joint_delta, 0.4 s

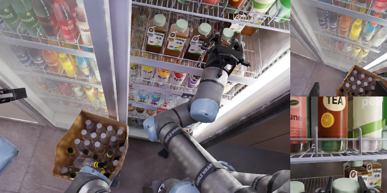R joints -76 -83 -137 45 43 -4, 490 -430 174, 84 -54 6, -54 -84 0, 41. L joints -44 -54 -110 -85 69 41, 379 278 139, 49 -1 -87, 1 -100 1, 88. Camera 85 -12 695, 38 -16 -91, -19 -98 9

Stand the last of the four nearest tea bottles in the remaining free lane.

R532525477510469486514 L500500500500500500501
